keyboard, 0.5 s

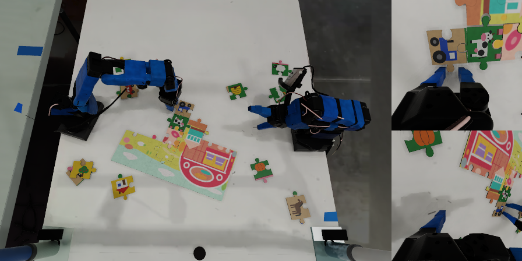R 168 578 245, -58 82 3, -82 -58 -1, 114. L -62 623 322, 1 100 0, -41 0 -91, 17. Camera 636, 1 93 37, 100 -1 0

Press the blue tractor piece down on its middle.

L> d11 r11 s5 q13 x1
